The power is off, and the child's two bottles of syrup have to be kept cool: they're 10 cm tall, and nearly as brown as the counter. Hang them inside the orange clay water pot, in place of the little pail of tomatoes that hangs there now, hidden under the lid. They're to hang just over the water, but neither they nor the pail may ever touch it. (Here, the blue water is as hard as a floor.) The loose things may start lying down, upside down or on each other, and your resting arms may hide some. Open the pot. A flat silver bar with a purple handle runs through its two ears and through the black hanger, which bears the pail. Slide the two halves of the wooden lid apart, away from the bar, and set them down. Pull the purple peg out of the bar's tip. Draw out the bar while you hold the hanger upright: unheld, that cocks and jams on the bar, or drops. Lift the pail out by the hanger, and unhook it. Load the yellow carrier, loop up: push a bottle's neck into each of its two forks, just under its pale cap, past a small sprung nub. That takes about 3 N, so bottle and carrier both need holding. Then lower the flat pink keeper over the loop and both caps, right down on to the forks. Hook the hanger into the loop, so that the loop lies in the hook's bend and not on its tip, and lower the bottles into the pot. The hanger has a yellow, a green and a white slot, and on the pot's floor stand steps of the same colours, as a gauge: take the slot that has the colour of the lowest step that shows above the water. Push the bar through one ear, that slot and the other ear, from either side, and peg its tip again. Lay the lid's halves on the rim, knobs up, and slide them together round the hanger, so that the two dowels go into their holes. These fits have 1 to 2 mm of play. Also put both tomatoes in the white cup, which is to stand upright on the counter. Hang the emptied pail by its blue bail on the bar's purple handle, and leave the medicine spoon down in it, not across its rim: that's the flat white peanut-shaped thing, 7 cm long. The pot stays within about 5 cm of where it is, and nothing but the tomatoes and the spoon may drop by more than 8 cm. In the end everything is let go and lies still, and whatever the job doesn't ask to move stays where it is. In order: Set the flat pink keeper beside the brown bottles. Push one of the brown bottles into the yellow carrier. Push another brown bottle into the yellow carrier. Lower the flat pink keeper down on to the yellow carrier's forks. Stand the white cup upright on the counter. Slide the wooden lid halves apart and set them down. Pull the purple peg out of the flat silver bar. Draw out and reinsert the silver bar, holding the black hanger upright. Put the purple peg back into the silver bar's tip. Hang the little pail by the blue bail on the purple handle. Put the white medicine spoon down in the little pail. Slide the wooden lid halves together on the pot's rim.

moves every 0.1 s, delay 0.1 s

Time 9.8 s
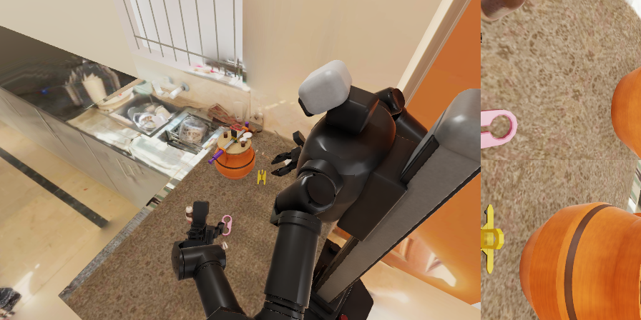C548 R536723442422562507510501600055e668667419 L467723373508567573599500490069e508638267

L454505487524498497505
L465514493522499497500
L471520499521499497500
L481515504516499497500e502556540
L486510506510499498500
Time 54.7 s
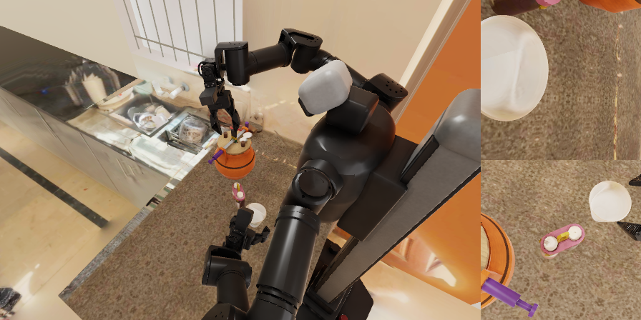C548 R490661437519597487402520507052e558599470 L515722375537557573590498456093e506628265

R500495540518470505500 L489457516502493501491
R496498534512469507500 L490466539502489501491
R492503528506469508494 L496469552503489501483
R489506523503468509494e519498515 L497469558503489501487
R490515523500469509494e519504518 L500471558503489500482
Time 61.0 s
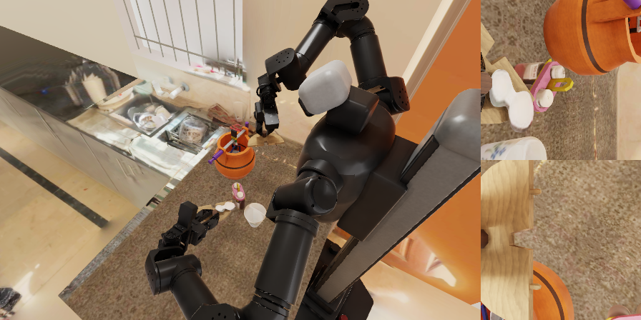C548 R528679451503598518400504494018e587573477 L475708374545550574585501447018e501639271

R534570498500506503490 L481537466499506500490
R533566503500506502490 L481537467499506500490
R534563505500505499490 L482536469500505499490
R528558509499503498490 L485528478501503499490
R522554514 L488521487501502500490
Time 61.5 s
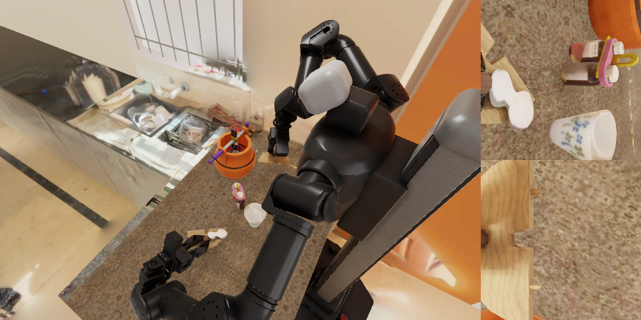C548 R542712455499598521400498505018e580595485 L467726356554550567578500437018e497652281

R514546519500501497490 L492517494
R510541519500500497490 L496518499
R503527512 L500516501
R504515505 L500513502
R500511499 L500507502500500500515
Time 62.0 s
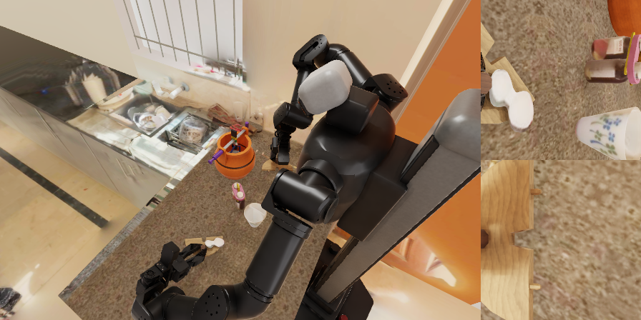C548 R547731462501598521400500505018e579606487 L464734352555550567577500436018e496662289

R500512499 L501503502500500500515e495497502
R500512499 L501500502500500500513e494494500
R500510500 L502501499499501499506
R500506499500500500515
R500502499500500500515
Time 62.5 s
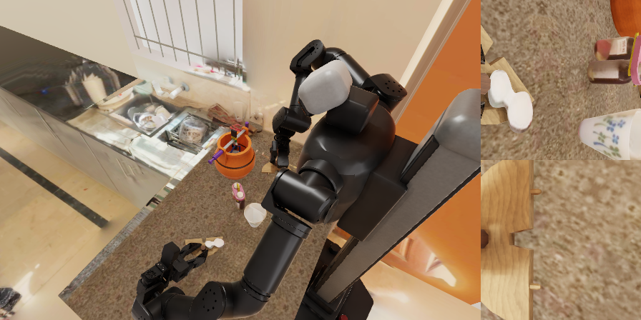C548 R547736462501598521400500505018e577609487 L464736353555550567577500436031e495662290

R499500500500500500513
R498500500500500500506
hold
hold
hold
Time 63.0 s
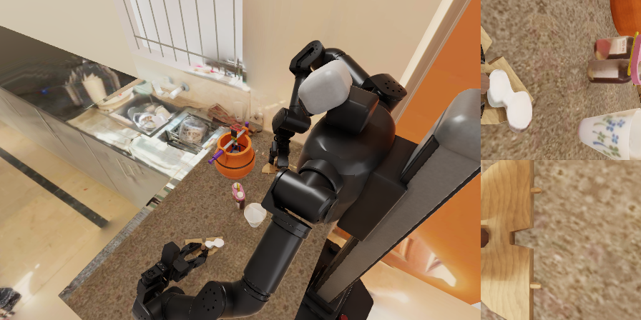C548 R547737462501598521400500505032e577610487 L464736353555550566577500436032e495661290

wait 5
R501496500 L499494499
R501492500 L498488498
R500490500 L503477503
R499490501 L508470508501499500500
R495477505501497497500 L524470522501499500500
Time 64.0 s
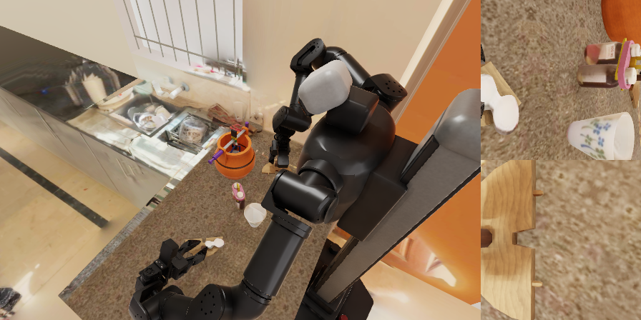C548 R547734461502598521400501505032e577607486 L464729354554549568578501437032e494655285

R490464509502494493500 L537475534501498499500
R481456515503493493500 L546475539502499499500
R478454518504494493500 L546476539501499498500
R476451516503497494500 L545476539501499498500e493468495
R474449511501499495500 L545476540502499499500e505486492
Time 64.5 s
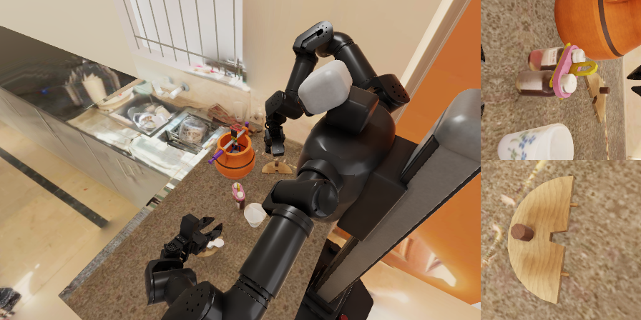C548 R542716465514596523401515495032e576590482 L480716373549547573582502444032e492635276

R470449508499503497505 L543474542503498499500
R468450506498506499505 L541472544503497499500
R466453502496510501506 L539472544503496499500
R464455499494514502500e504497500 L537473545504495499500
R463459496493517505500e503501502 L534475546504493499500
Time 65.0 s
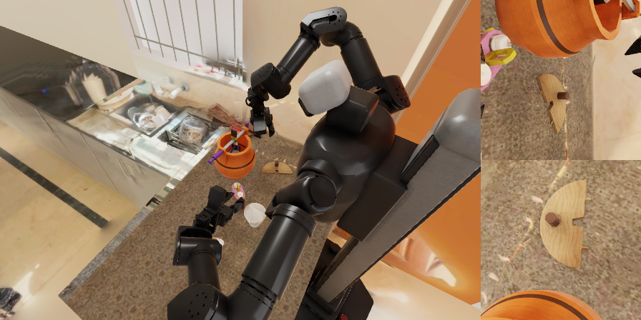C548 R528691466522596516402522505037e579579477 L498704396543543579587503451032e492630275

R462464493492519507500 L532477545503492499500e447456546
R478480496495511505500 L522487525501496499500e458462539
R478481496496511507500 L521493524499496499500
R472475493494518509500 L517486542501487498500
R461468494494521512500 L525478553504486499505
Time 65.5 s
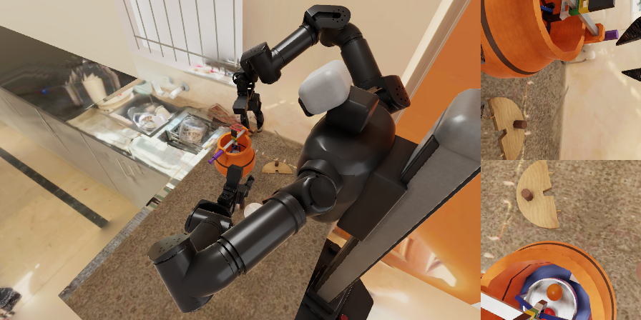C548 R514677463515599500405514529038e579579478 L506695416527540588595504469032e475618293

R460469494495521512500 L522481554504484498500
R462474495495519511505 L518482556504482498500
R464477495496517510505e490507499 L514481558505480498500
R479488498498509505500 L514480560505479497500e499532582
R493496496 L511481561505478498500e510536582
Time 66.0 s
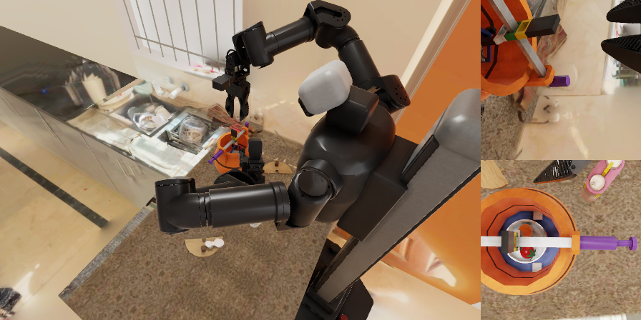C548 R495663460494599491419501559042e577580476 L509686444491534594600504508036e463622331

L510481556506480498500
L510483550505483498500
L506489535503489498500
L506491523503494499500
L501497510501496500500
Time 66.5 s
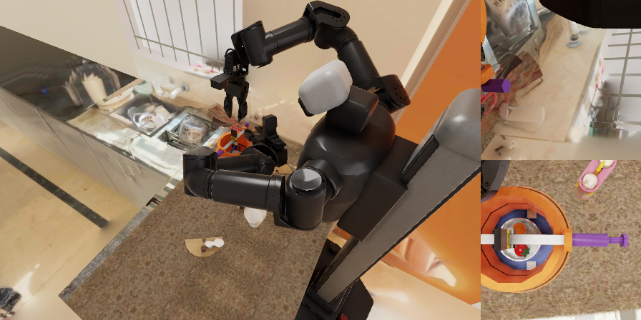C548 R494663460494599490419501559043e576580476 L511679467463528588592501538036e470634361

L503498504e503507501
Le500506497
hold
hold
hold
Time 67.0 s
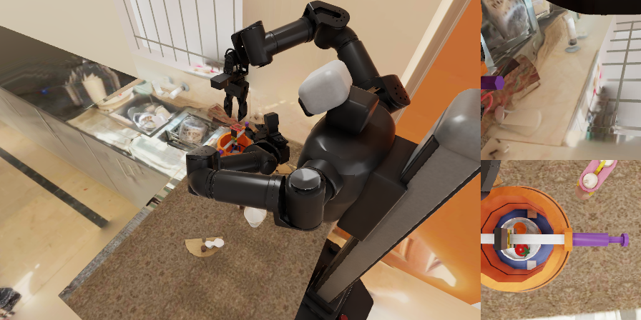C548 R494663460494599490419501559043e576580476 L511679469461528588591501541036e472636364

L498502505
L496504510
L491509520500500500494
L489511527501500499494
L490510522500499500493e506512504
L493507515e505511502
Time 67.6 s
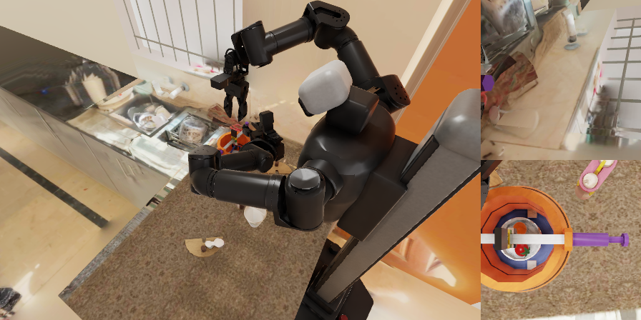C548 R494663460494599490419501559043e576580476 L507683477461528588592500540032e473637365

L498503508500500499470
L500500503501500500471
L501500501500500500481
L501501500500500500487
L501501500500500500487
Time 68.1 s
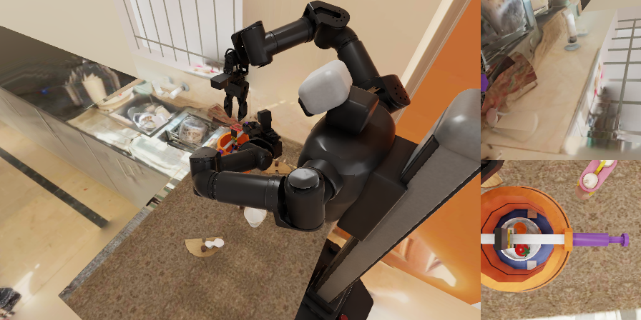C548 R494663460494599490419501559043e576580476 L506684480461527588591500541014e474640366

L501501500500500500487
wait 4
L500494500
L500488500
L500478501
L499473501
L506476494500504500490
L511482487498507500490
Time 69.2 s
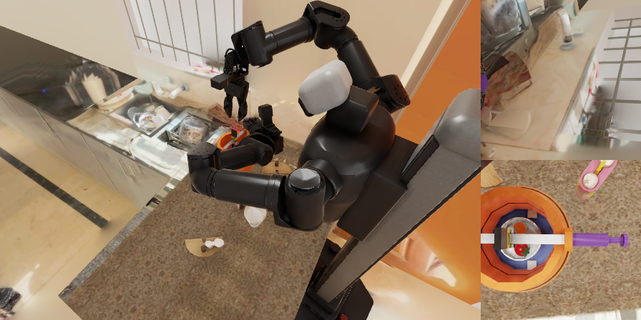C548 R494663460494599490419501559043e576580476 L507677479462528588592500539014e472636365

L524501472495513500490
L535515461494518501490e487499467
L533525453491519501490e487498463
L526523453489517500490
L509517453486513501490
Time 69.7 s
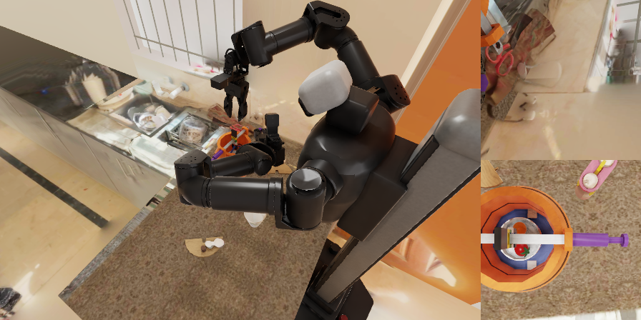C548 R494663460494599490419501559043e576580476 L522681463487538591599503512014e467631352

L497513453484511501490
L478505455482507502490
L464502455479504503490
L455496457478502504490
L450493458477501504490
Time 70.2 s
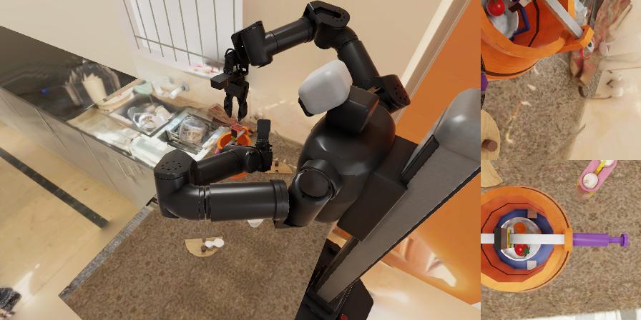C548 R494663460494599490419501559043e576580476 L517690437501570572600505494014e463613334

L448493461479500505490
L447496464480500505490e506476486
L450506464479500503490e504484496
L450510468481499503490
L452517470482499502490
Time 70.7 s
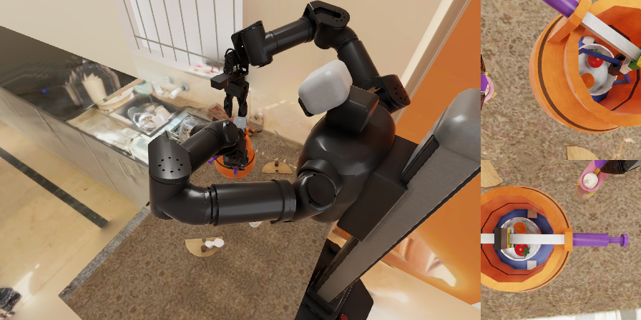C548 R494663460494599490419501559043e576580476 L493692415498593537599506489014e465599326

L454523471483499501490
L454530474484499501490
L457535475485499500490
L458541478487498500490
L459545481488498499490
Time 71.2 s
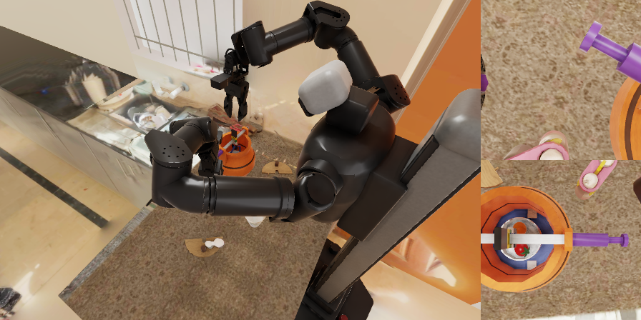C548 R494663460494599490419501559043e576580476 L469706401496599509599505488014e464600333

L460548480488498499490
L459548481488497499490
L465543484490498499490
L470537486491498500490
L482529490494499500490
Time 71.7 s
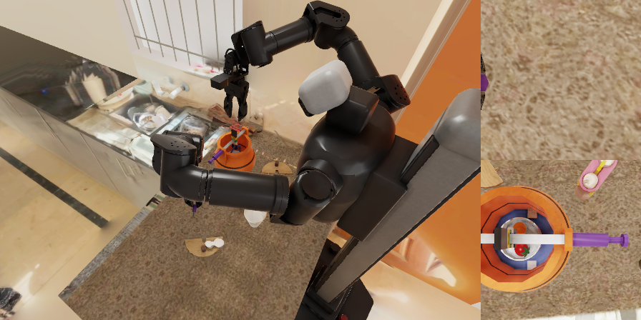C548 R494663460494599490419501559043e576580476 L450729392498600490599501490014e464610345

L489525494
L496520497
L499517498
L500509500499500499521
L500502500499500500521
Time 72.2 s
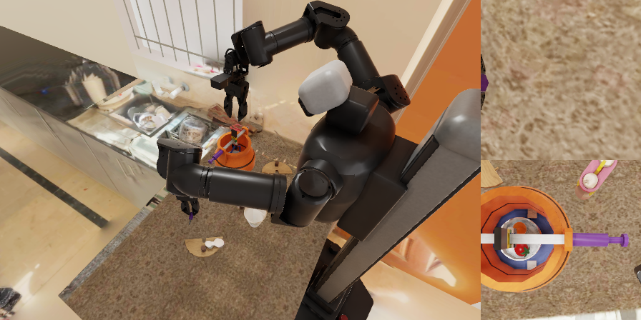C548 R494663460494599490419501559043e576580476 L446739391498599486600500490015e464616351

L500501499500500500517
L501500499500499500507
hold
hold
hold
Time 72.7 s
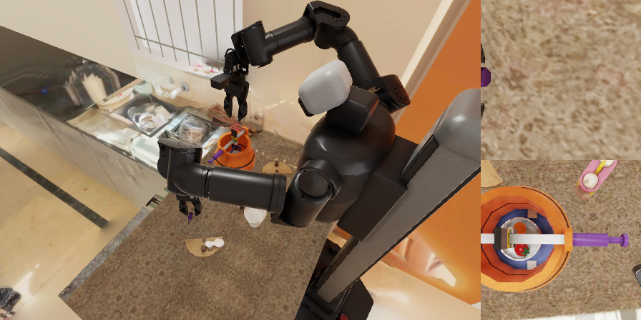C548 R494663460494599490419501559043e576580476 L446740390498599486600500491033e465616351

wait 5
L499494500
L499488500
L502474505503502499500
L505463508506503497500
L508453518516508494500
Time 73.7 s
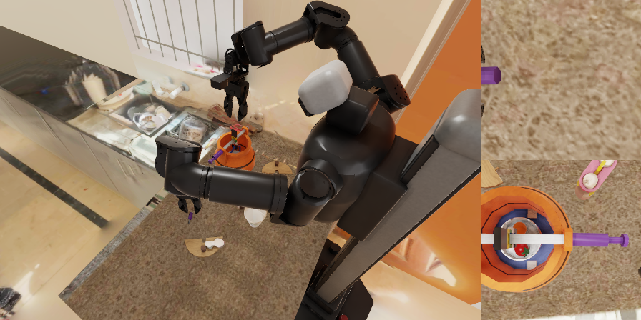C548 R494663460494599490419501559043e576580476 L446733391500599488599499490033e464612347

L512449526523511492500
L515448527526512490506
L517449527526512490506
L518450527526512490507
L520452529527512490505e508513454
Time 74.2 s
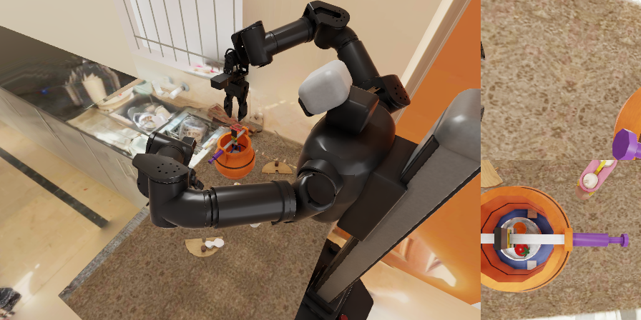C548 R494663460494599490419501559043e576580476 L453707405517594528594492468038e465603321

L522457531527512489500e507519464
L526460535528512489500
L523468531524510491500
L521475526521509491500
L515484518514506494500
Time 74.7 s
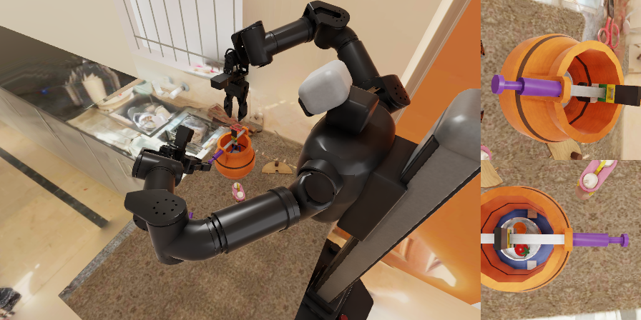C548 R494663460494599490419501559043e576580476 L466686423542566562584498445042e467610307

L508493510508504496500
L505496506504502498500
L502500502
L502500500
L502500500
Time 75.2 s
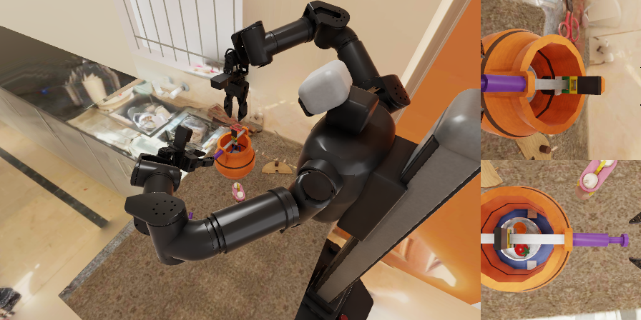C548 R494663460494599490419501559043e576581476 L469682427548557567581500442042e466613309

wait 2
R500506500 L505504506
R499512499 L508509511
R499524497 L516517519499502500493
R499533496499501500500 L520523525499501500493
R501537494499501499496 L519520521500501500492
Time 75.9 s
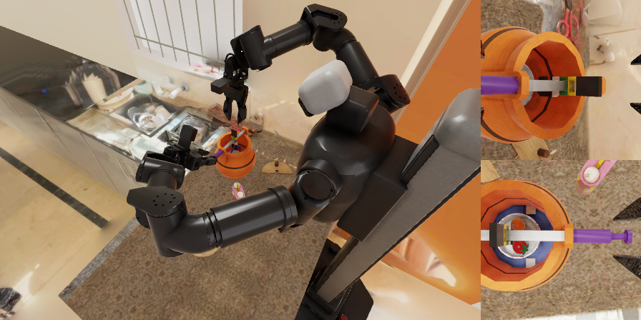C548 R494669460493599491420500560043e575583477 L472687433548557566581500442039e465614313

R501537494 L514515514500501499495
R500528495 L506508507500501500465
R501520495 L503503503500501500467
R500510497500500500460e498510503 L500500501500500500477
R500505497500500500460e499507502 L500500501500500500483
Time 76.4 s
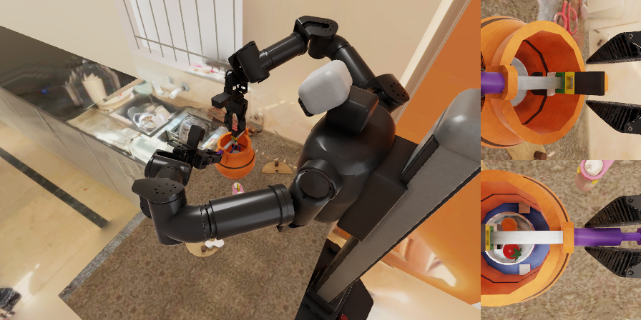C548 R494682459493599490420501561035e572591479 L477692438549557566580500441019e464615319

R499501497499500500470 L500500501500500500483
R500500499499500500475 L500500500500500500483
R500500499500500500475
R500501499500500500475
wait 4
R500500499 L497500496
R500499499 L493500491
L486500482
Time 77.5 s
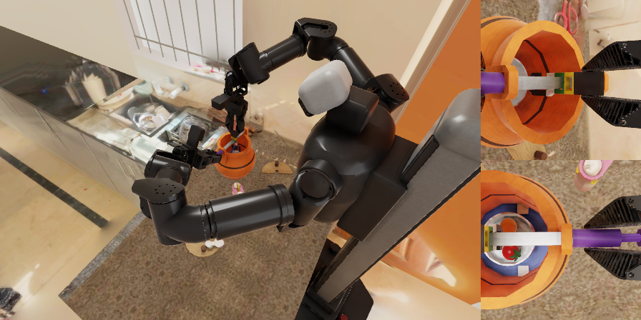C548 R494683458493599490421501561026e572592480 L476692437549557566580500440019e464615318

L481501476
L478501471
L476501469
L476501469
L476501469
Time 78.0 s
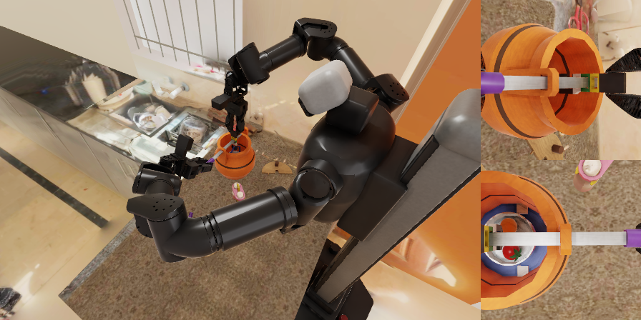C548 R494683458493599490420501561026e572592479 L467692424549557566580500440019e466616310

L476501469
L476501469
L476501469
L476501469
L480502475
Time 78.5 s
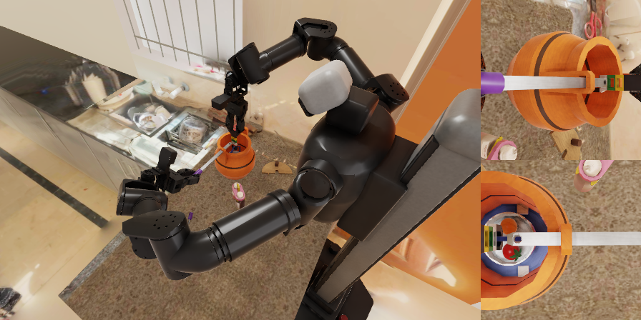C548 R494683458493599490421501561026e572592479 L456691409549557566580500440019e469618302

L485502481
L493501490
L498501496
hold
L500501498
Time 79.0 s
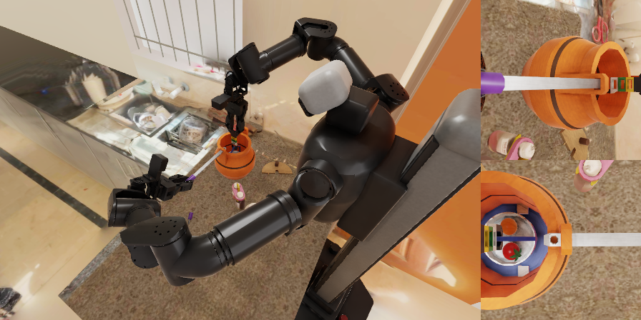C548 R494683458493599490421501561026e572592479 L451692403549557566580500441019e470618300

L500501498
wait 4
R500493501
R501487502
R500474504
R500465503
R498455503
R498451503
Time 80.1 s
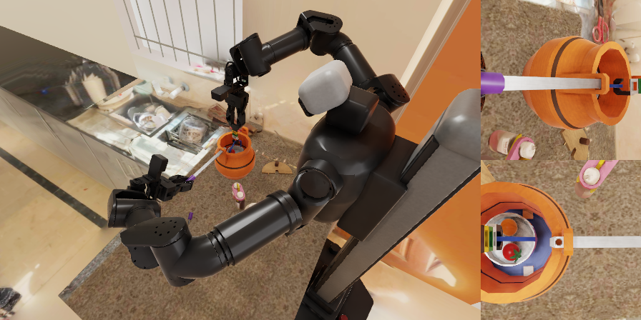C548 R495672459495599490420502560026e574586478 L451692403549557566580500441019e470618300

R498447501
R499446498
R502451490500498502490e507482492
R506457484500497502490e508485494
R512476473499495501490
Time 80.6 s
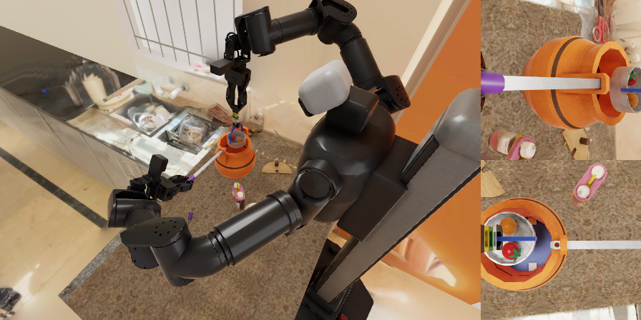C548 R496647457494599489420502560026e578575474 L451692403549557566580500441019e470618300

R516490467499492502490
R521499461498491501490
R523499459498491502490
R522504461499492502490
R521509464499494501490
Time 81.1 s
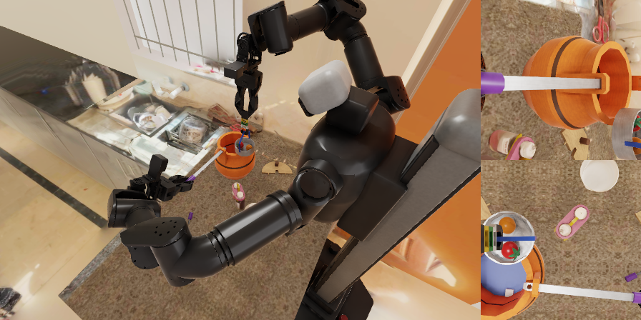C548 R506643439493599486413501549026e582573475 L451692403549557566580500441019e470618300

R520520470499495500490e494513507
R518526475500496500490e493516508
R517535481500499499490
R515540485
R514548489500501499490
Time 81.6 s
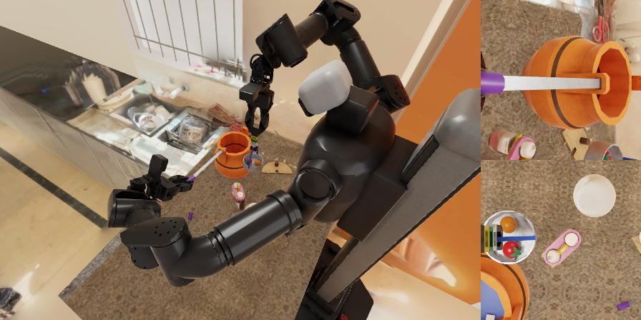C548 R515656427493599487411499545026e580578478 L451692403549557566580500441019e470618300

R513551492500502499490e490519505
R513553493500503498490e491516503
R513554498502504498490
R512550497501503498490
R511546496500502497490
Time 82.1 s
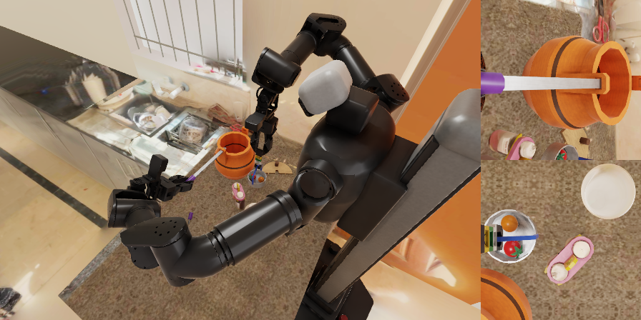C548 R520681425492599490414498550026e575589480 L451692403549557566580500441019e470618300

R507538497
R506532497e495511501
R503524498e497506500
R503518500
R501514499
